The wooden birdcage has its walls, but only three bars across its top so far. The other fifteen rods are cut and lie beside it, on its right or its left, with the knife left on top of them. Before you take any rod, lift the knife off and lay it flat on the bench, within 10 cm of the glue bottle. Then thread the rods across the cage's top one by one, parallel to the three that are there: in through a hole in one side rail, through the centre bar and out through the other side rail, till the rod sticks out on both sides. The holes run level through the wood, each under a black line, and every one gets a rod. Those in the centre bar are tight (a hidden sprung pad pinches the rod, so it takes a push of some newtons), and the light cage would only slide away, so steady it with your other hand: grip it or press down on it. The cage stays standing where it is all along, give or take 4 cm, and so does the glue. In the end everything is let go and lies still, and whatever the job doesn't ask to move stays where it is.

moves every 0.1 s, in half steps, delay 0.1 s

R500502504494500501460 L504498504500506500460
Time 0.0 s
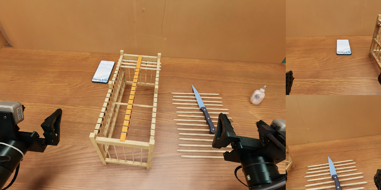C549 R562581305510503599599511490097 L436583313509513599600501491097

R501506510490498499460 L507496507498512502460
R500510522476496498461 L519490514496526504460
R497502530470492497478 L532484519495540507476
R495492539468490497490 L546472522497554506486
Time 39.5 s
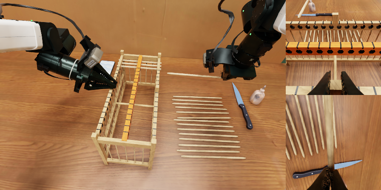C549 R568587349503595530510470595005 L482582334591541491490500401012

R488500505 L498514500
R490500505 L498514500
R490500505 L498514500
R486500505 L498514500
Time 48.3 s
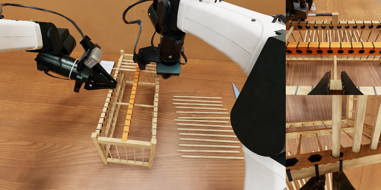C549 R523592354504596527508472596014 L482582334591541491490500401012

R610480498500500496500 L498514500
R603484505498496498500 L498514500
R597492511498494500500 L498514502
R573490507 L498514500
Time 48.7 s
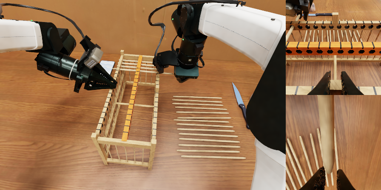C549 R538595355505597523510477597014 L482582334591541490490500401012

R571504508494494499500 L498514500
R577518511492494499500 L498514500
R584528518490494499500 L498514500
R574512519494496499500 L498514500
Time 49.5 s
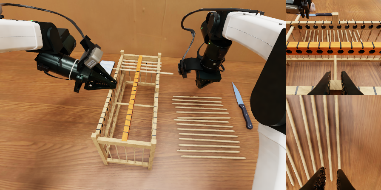C549 R558606358501599510507490599014 L482582334591541490490500401012

R576508519496494498500 L498514500
R580506521496494498500 L498514500
R589514526494494499500 L498514502
R574510517496496498500 L498514502
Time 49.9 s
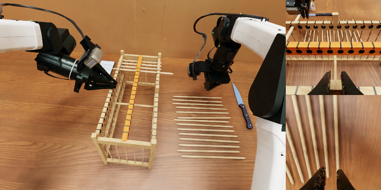C549 R569613360500600503506497600014 L482582334591541490490500401012

R566514516500496498500 L498514500
R555514513 L498514500
R547516514502496498500 L498514500
R545516512 L498514500
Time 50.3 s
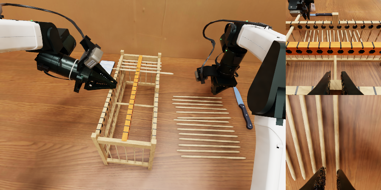C549 R573618360499600499504501600014 L482582334591541490490500401012

R543512514502498498500 L498514502
R543500514 L498514500
R537494515506500497500 L498514502
R531492511508500495500 L498514502
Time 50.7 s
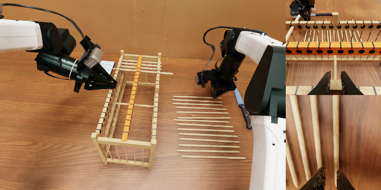C549 R576624361499600497503503600014 L482582334591541490490500401012

R527494512508500495500 L498514500
R527498506506500495500 L498514500
R526504498 L498514500
R526504496 L498514500
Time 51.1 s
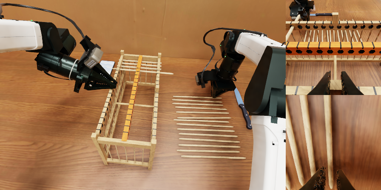C549 R576625362499600499503501600014 L482582334591541490489500401012

R526496498 L498514500
R526492498 L498514500
R526490500 L498514500
R526488500 L498514502
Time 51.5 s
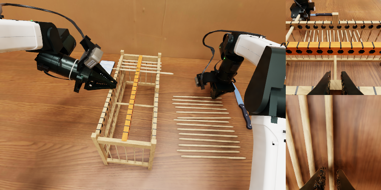C549 R576626362499600499503501600014 L482582334591541490489500401012

R526488500 L498514500
R526490500 L498514500
R524490500 L498514500
R518490500 L498514500
R510490501 L498514500
R506490503 L498514502
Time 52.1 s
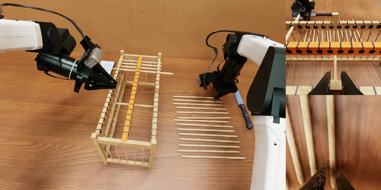C549 R579626361499600499503501600014 L482582334591541490489500401012

R504490504 L498514500
R502490504 L498514500
R502490504 L498514500
R500490504 L498514500
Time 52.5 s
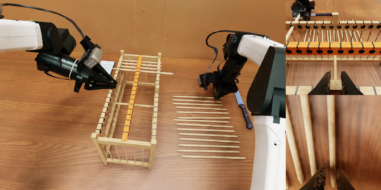C549 R579626361500600499503501600014 L482582334591541490489500401012

R500490504 L498514500
R500490504 L498514500
R500492504 L498514502
R500492504 L498514500
R500492502 L498514500
R500492502 L498514502
R500492502 L498514500
R500492502 L498514502
R500492502 L498514502
R500494502 L498514500
R500494502 L498512502
L498514500
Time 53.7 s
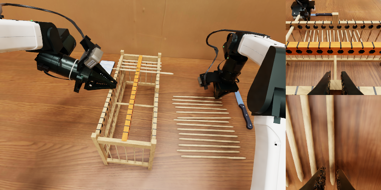C549 R579625362500600500503500600014 L482582334591541490489500401012

L498514502
L498514502
L498514502
R500506500 L498514500
R500512500498500502500 L498514500
R500518498 L498514502
R500524498 L498514500
R500524496 L498514502
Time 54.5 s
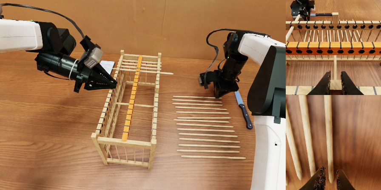C549 R579625362500600501503499600014 L482582334591541490489500401012

R499524494494500501500 L498514500
R499524490492500501500 L498514500
R499524492492500501500 L498514500
R499526494494500503500 L498514500
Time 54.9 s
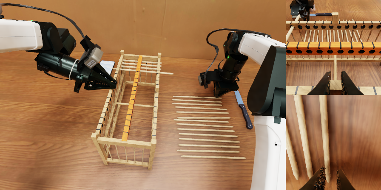C549 R579624363501600502503498600014 L482582334591541490489500401012

R497528492492500503500 L498514500
R497530488492500503500 L498514500
R497528490492500503500 L498514500
R499526490492500501500 L498514502
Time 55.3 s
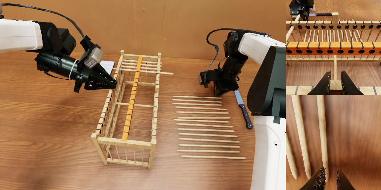C549 R579625363501600502503498600014 L482582334591541490489500401012

R499520492 L498514502
R500508496 L498514500
L498514500
L498514500
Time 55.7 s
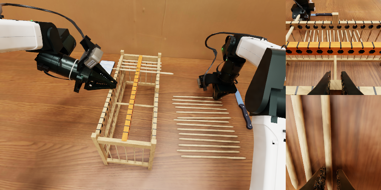C549 R579628362500600499503501600014 L482582334591541490489500401012

L498514500
L498514502
L498514502
L498514500
L498514500
L498514502
L498514502
R500498500502500500486 L498514500
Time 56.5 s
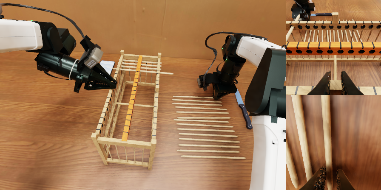C549 R579628362500600499503501600009 L482582334591541490489500401012

R500498500502500500486 L498514502
L498514500
L498514500
L498514500
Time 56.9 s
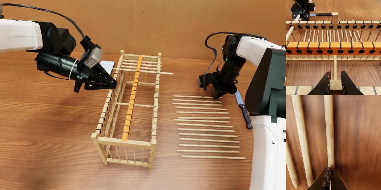C549 R579628362500600499503501600005 L482582334591541490489500401012

R500478502504500500496 L498514500
R501458506510500499496 L498514500
R501434512516500497496 L498514500
R504414518520500496496 L498514500
R500398500522502496496 L498514500
R496394474520504498496 L498514500
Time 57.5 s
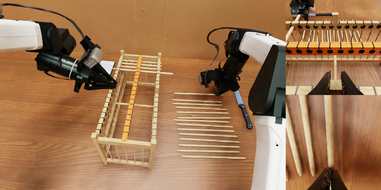C549 R579620362501600504503496600005 L482582334591541490489500401012

R489384449518506498496 L498514500
R485378441520508500496 L498514500
R484376435522510500496 L498514500
R484378433522512500496 L498514500
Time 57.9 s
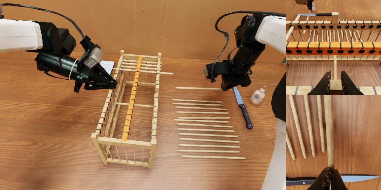C549 R577599351503599514505486599005 L482582334591541490489500401012

R473400448520510502496 L498514500
R462424461516508503496 L498514500
R454460478512508503496 L498514500
R447484491508504503496 L498514500
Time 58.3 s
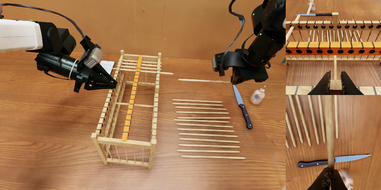C549 R573588344504597522508477597005 L482582334591541490489500401012

R450492501508504503496 L498514500
R468492503506504501496 L498514502
R474488502506506501496 L498514502
R476486504508506501496 L498514500
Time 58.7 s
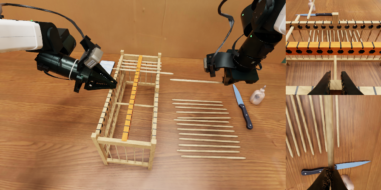C549 R568588345503597523509477597005 L482582334591541490489500401012

R474486504508504501496 L498514502
R478486502506504499496 L498514500
R478488502506504499496 L498514500
R478488502506504499496 L498514500
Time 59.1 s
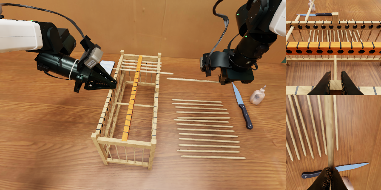C549 R565588345504597524510475596005 L482582334591541490489500401012

R476488502508504501496 L498514500
R482486504508504501496 L498514500
R488486501506504501496 L498514500
R490486503 L498514500
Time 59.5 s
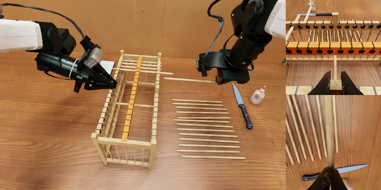C549 R564588345504597525510474596005 L482582334591541490489500401012

R492488503 L498514502
R492486503 L498514502
R492486503 L498514500
R492488503 L498514500
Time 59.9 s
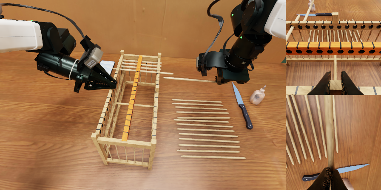C549 R563588345504597526511474596005 L482582334591541490489500401012

R496490502 L498514500
R498494502 L498514502
L498514502
L498514500
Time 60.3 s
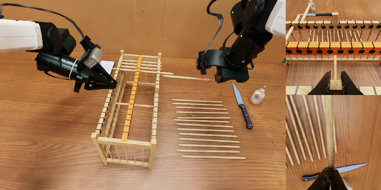C549 R563587345504596527512472595005 L482582334591541490489500401012

L498514500
L498514500
L498514500
R496500500 L498514500
R492500501 L498514500
R494500501 L498514502
L498514500
L498514500
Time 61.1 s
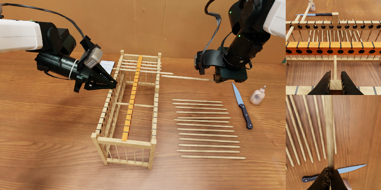C549 R561587345504596527511472595005 L482582334591541490489500401012

L498514500
L498514500
L498514500
L498514500
L498514500
L498514500
L498514502
L498514500
L498514500
L498514500
R498500500 L498514500
R494500501 L498514500
R488500501500498500496 L498514500
R480500500500496500496 L498514500
R476500500 L498514500
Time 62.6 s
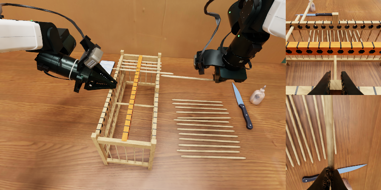C549 R560587345504596527511472595005 L482582334591541490489500401012

R474500500 L498514502
R468502503 L498514502
R462504503 L498514500
R454504504 L498514500
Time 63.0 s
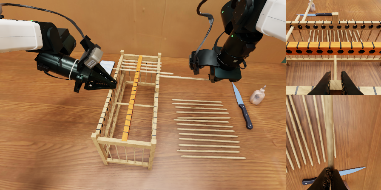C549 R556587346504596528510472595005 L482582334591541490489500401012

R450506507 L498514500
R448506507 L498514502
R451508509498500500496 L498514500
R461508510 L498514500
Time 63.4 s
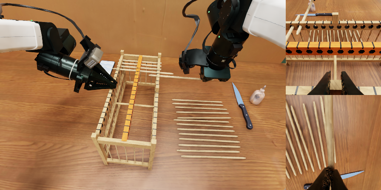C549 R550586346506595529511470595005 L482582334591541490489500401012

R463508509 L498514500
R465512509494498503496 L498514500
R465512509494498503496 L498514500
R471512509494498503496 L498514500
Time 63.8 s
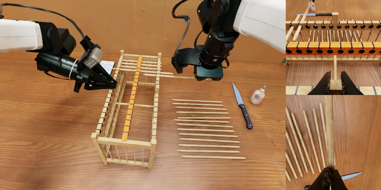C549 R546586347507595530511470595005 L482582334591541490489500401012

R473512509494498503496 L498514500
R473512509494498505496 L498514500
R469512509496498504496 L498514502
R469512509496498504496 L498514500
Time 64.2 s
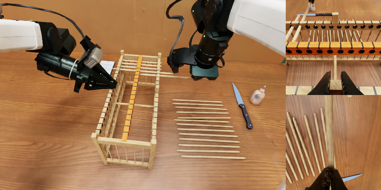C549 R543586347507595529511470595005 L482582334591541490489500401012

R473512509496498502496 L498514502
R477512508494496503496 L498514502
R483512508494496503496 L498514500
R485512507494496505496 L498514500
